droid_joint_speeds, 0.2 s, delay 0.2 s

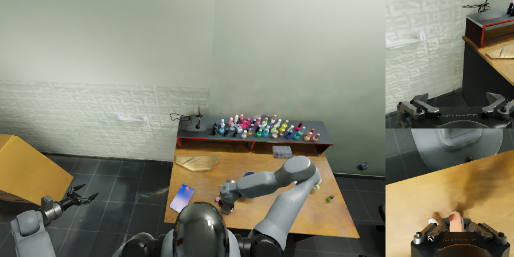R joints -141 -53 70 129 -4 -16 -50, 259 -160 37, 0 0 -100, 35 94 0, 21. L joints 135 -39 -113 -91 -41 24 75, 307 589 284, 73 -39 -57, -47 -88 0, 102. Camera -69 2 1272, 62 2 -78, 0 -100 -3

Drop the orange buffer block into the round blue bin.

[0.03, 0.00, 0.02, 0.01, 0.02, 0.00, -0.01, 1.00, 0.00, 0.00, 0.00, 0.00, 0.00, 0.00, 0.00, 0.00]
